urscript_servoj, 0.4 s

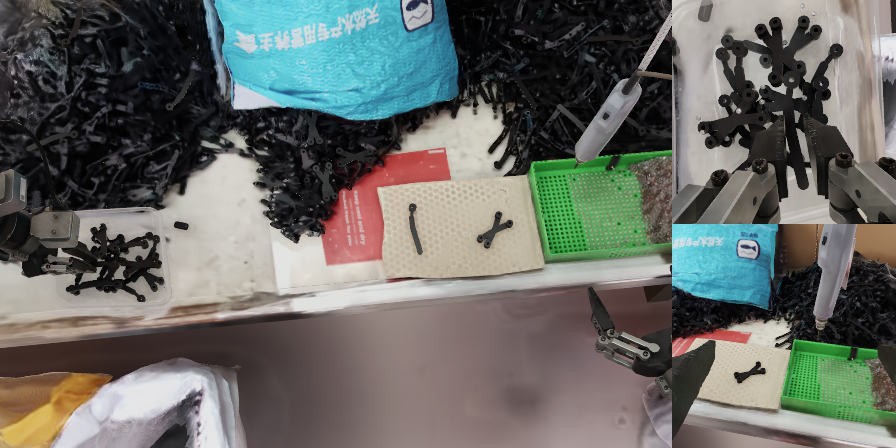R joints -99 62 72 132 40 -30 -27, 425 -328 232, 93 27 -26, 28 -96 1, 100. L joints -51 -33 115 -76 -51 -4 59, 494 349 60, 4 -40 -92, -100 -10 0, 12. Camera 101 5 1143, 39 1 -92, 1 -100 0
servoj([-1.7348, 1.0776, 1.2543, 2.3043, 0.6964, -0.5234, -0.4634]) # right
rq_move(0) # right
servoj([-0.8980, -0.5779, 2.0066, -1.3186, -0.8854, -0.0672, 1.0228]) # left
rq_move(225) # left

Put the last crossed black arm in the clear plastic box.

servoj([-0.8596, -0.5887, 1.9910, -1.3024, -0.8670, -0.0846, 1.0127]) # left
rq_move(255) # left
